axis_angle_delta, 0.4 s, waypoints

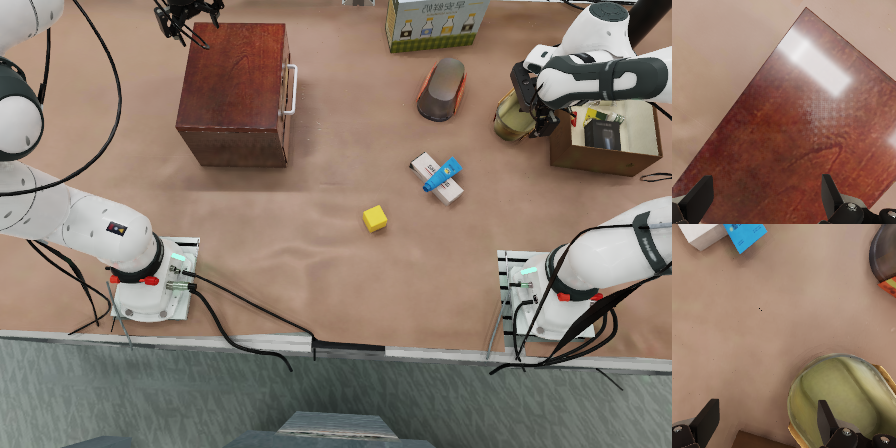R 393 -461 151, -3 1 -100, 99 17 -3, 82. L 488 382 331, 0 0 -100, 63 -77 0, 88. Camera -248 27 1080, 34 2 -94, 4 -100 0

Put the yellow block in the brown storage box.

right position: -9.2 15.0 -1.4; rotation: -0.02 -0.32 0.95 6.5; gripper: 8.2
left position: 0.0 0.0 0.0; gripper: 8.8
